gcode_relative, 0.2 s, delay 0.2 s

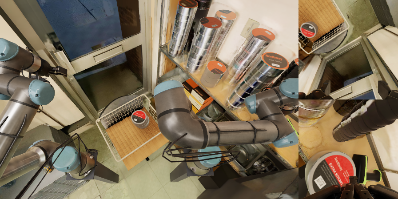R 160 -746 201, 3 -53 -85, 6 -85 53, 0. L 378 418 305, 46 1 -89, 1 100 2, 88. Camera -162 -43 889, 54 -2 -84, -3 -100 0

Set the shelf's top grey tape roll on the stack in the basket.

T1 G91 G1 X-4.0 Y-8.8 Z-6.7
